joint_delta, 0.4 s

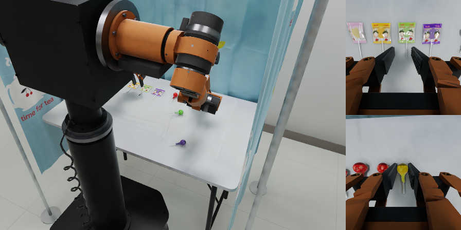R joints 138 -100 -87 -42 -11 71 7, 632 -189 25, 34 -1 -94, -2 -100 0, 24. L joints -118 -93 144 -77 -9 86 -52, 568 158 66, 26 -1 -97, -2 -100 0, 37. Camera -544 -562 902, 71 33 -63, 43 -90 1

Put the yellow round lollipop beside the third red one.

R500506482499516499508514 L500500500500500500500501
